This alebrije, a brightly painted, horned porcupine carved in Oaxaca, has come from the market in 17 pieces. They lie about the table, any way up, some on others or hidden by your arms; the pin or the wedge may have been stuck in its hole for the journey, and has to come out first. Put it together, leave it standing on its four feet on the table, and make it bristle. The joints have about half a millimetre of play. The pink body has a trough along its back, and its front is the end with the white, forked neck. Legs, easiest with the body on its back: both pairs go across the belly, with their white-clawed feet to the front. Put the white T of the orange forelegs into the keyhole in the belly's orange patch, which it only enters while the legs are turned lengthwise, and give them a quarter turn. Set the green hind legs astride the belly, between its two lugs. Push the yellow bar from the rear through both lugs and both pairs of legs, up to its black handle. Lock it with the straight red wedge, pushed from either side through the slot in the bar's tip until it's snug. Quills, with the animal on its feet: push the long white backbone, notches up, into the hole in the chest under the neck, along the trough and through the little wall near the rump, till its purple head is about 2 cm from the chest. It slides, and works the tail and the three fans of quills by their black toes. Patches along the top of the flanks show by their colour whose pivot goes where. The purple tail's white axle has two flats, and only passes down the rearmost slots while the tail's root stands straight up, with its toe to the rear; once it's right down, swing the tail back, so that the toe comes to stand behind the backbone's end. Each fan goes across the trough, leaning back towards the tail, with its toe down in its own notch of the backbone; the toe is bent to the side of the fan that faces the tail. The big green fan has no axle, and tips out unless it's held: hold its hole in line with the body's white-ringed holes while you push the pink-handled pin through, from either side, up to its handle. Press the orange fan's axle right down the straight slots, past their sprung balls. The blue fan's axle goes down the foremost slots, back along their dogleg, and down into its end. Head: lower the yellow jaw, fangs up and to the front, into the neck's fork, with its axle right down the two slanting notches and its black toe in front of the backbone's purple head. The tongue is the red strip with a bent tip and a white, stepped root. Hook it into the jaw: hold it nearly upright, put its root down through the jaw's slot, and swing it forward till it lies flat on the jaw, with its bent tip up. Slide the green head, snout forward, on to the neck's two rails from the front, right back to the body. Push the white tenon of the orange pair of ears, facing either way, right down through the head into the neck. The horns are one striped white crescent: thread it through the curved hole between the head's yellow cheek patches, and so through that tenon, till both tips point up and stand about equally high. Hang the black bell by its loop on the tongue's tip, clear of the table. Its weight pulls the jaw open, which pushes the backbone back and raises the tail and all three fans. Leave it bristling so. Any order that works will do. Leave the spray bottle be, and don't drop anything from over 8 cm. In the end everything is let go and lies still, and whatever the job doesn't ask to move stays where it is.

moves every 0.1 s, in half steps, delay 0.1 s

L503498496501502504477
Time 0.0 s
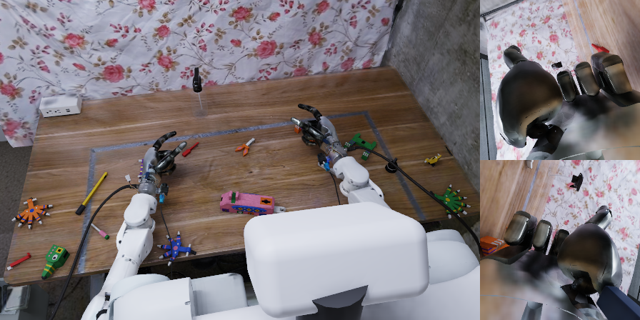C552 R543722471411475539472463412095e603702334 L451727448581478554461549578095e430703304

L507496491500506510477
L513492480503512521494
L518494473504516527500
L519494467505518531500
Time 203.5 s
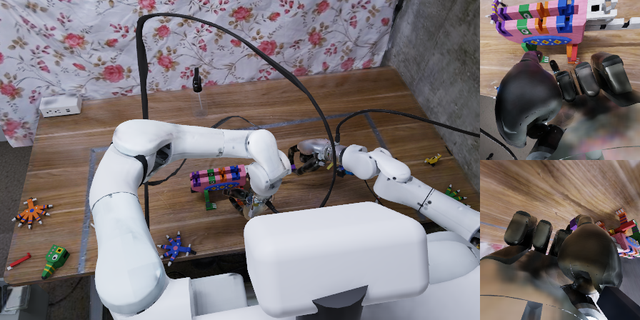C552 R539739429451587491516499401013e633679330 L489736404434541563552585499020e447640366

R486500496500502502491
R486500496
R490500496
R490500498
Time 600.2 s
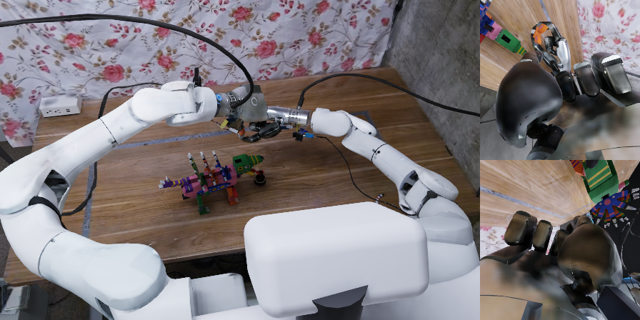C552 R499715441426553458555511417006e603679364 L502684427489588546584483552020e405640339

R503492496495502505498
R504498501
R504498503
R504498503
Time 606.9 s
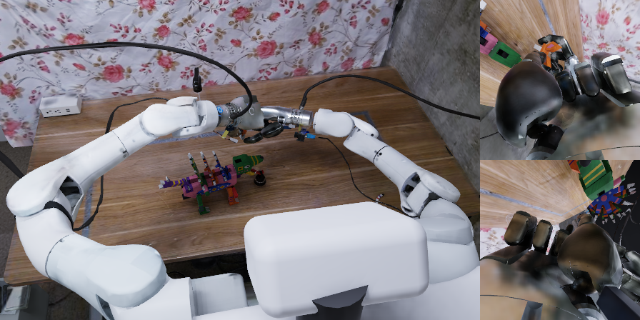C552 R501713441424550457554510416019e604679364 L501699436487587547582482555007e408648341

R505484521513496484500 L499490494498502500496
R487492520518496478500 L496480487496506501496
R468498513522494473500 L492470474491514505496
R462502508523492471500 L487462470487518506496
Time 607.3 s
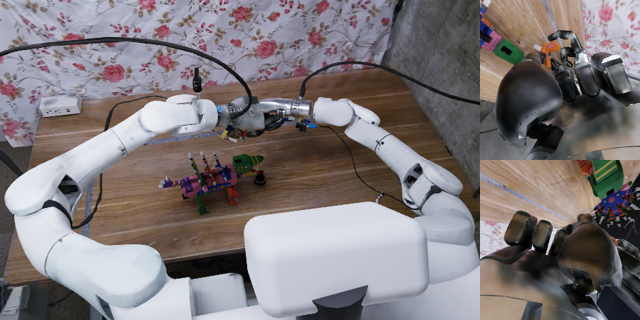C552 R501712445432563461557511418019e604675367 L501698432488589545584485552007e407646341

R459500506523492471500 L483476469485520508496
R461500506520492475500 L484492473487520506496
R469500501513494484500 L491502478491514505496
R478500501510496487500 L494512487493508503496
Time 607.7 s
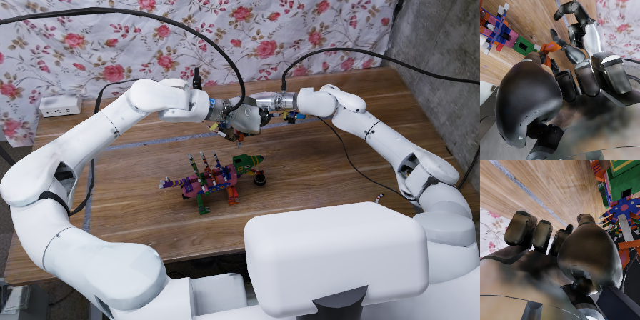C552 R495713447447579469562511423019e602671370 L498696426490592537591494541007e408641343

R484504501510496487500 L498516490496506501496
R482500499508496489500 L497520491496504501496
R484500500505496491500 L499518492496504501496
R486502500505496493500 L499518492496504501496
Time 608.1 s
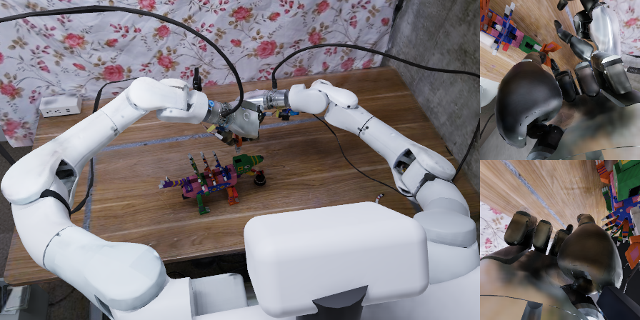C552 R492714447455585473565511425019e600669372 L498698424490593535593496538007e408640343

R488502500505498493500 L499514492
R490502500505498493500 L499514494498502500496
R486502500507498491500 L499516496e504516501
R488500500505498493500 L499516496e504516501
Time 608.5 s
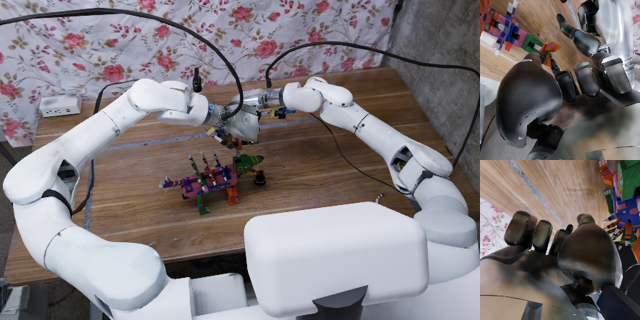C552 R490714448460588476566510426019e598668373 L497701423490593534593497536007e409641344

R490500496 L500508498
R496500497
hold
hold
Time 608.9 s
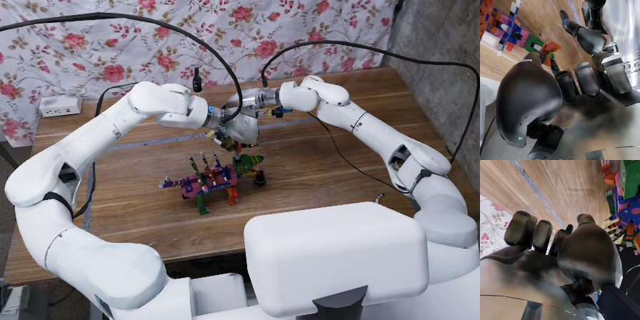C552 R489714448462589477567510426019e597668374 L497702422490594534593497536007e409643343

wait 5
L500504498500502500496
L500506498
L500510500
L500512500
L500512500
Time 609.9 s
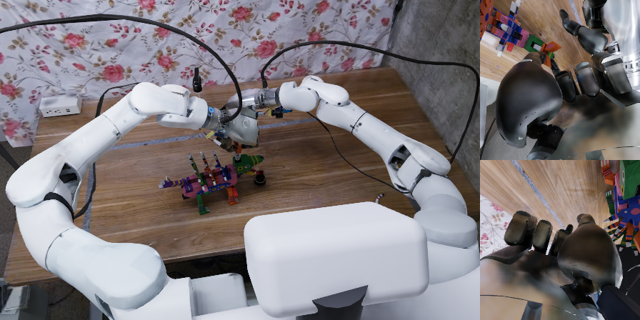C552 R489714448462590477567510426019e597668374 L497703422490594534594497535007e409643343

L500510500
L500506500
L500504500
hold
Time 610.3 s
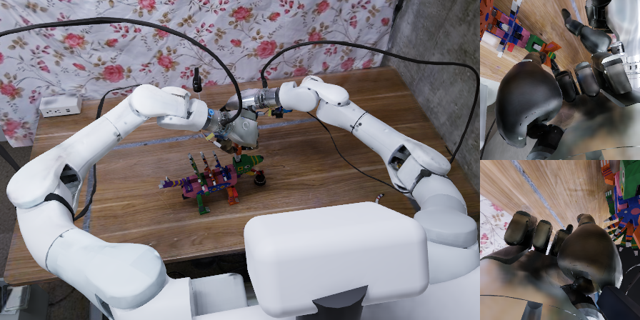C552 R489714448462590477567510426019e597668374 L497705422490594534594497535007e409644343

hold
L502502502502502498496
L502504502
L500508500
L498510500
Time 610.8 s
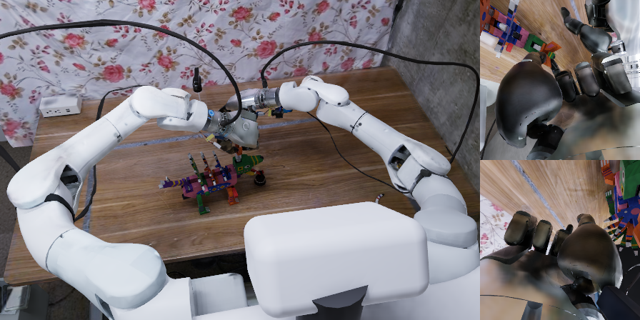C552 R489714448462590477567510426019e597668374 L498705422491593535594496534007e409645343

L498512500
L498512500
L500514500
L500516500
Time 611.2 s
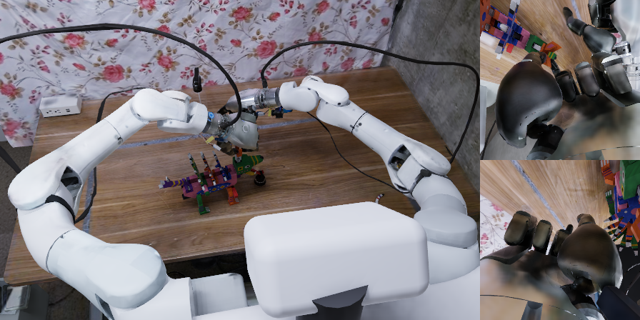C552 R489714448462590477567510426019e597668374 L498707422491593535594496534007e409646343

L500512498
L500512498
L500514500
L500512500
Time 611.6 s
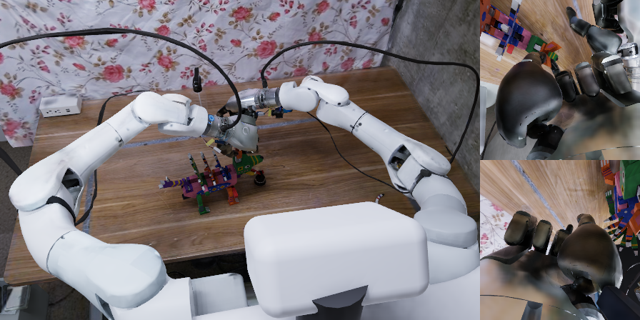C552 R489714448462590477567510426019e597668374 L498710422491593535594496534007e409647343

L500514500
L500514500
L500512498
L500512500
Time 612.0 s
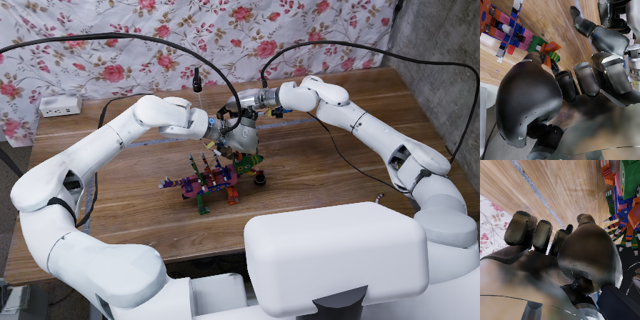C552 R489714448462590477567510426019e597668374 L497712422491593535594496534007e409648343

L500512500
L500514500
L500514500
L500514500
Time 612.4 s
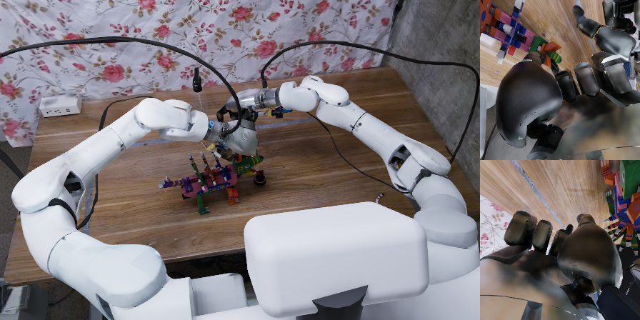C552 R489714448462590477567510426019e597668374 L497714422491593535594496534007e409649342

L500514500
L500512500
L500510500
L500506500
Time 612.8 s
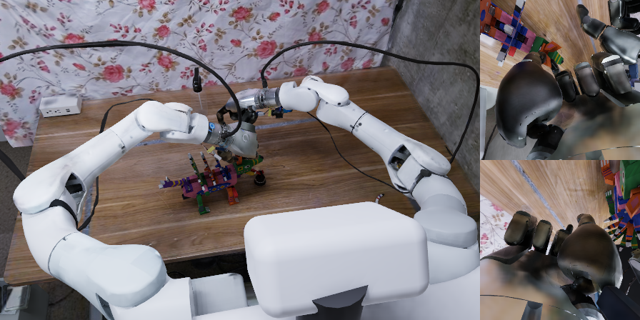C552 R489714448462590477567510426019e597668374 L498716422492593535594496534007e409649342

L498506500
L498506500
L498504500
L498504500
L498504500
L498504500
L498504500
L498504500
L498504498
L498504498
L498504498
L500502500
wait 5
L498502500500500500517
L498502500500500500517
L498502500500500500510
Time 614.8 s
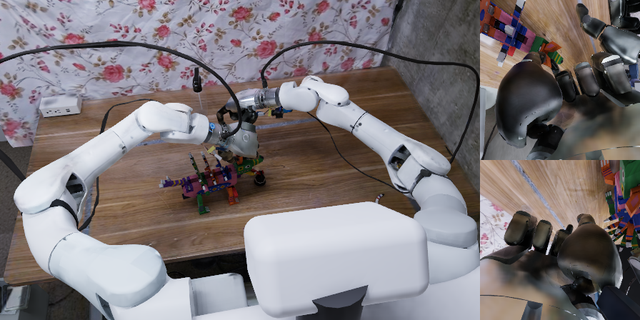C552 R489714448462590477567510426019e597668374 L498716422492593535594496534012e409650342

L502496500
L502494500
L500494500
L500494502
L502494500
L502494500
L502496500
L502496500
L502494500
L502494500
L502494500
L502494500
L502494500
L502496502
L502496502
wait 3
R513496496500504500500 L502492498
R526490490500508500500 L503486496
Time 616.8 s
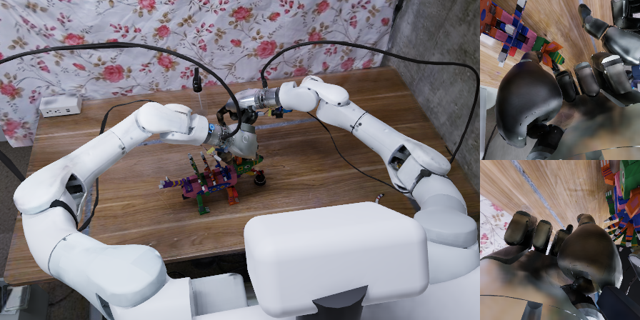C552 R489714448462590477567510426019e599668373 L498717422492594534594496534018e409650342

R549486481500514500500 L503474492
R565484476498518500500 L502464488500502498500
R559488475498516498500 L502464488
R559490475498516498500 L500458484497502493500
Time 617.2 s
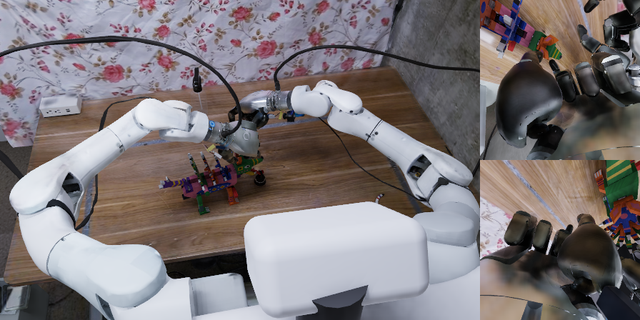C552 R499712444461590480559508420019e609669367 L499712420493594534594495533018e408648342

R563490471500518500500 L504450476494504489500
R571494475500520498500 L503446478496504489500
R569496472498520498500 L504446476494506487500
R567496472498520500500 L507444471493506483500
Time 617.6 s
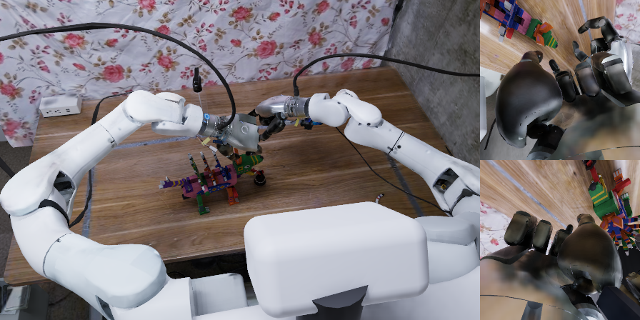C552 R512710440460590485548507412019e621668358 L500702415501595530594489531018e406645340

R567498472500520500500 L502446474491506482500e492500489
R569500472500520498500 L502446474491506482500e493502491
R569502470498518498500 L506450473489506482500
R567502472498518498500 L505454470489506482500
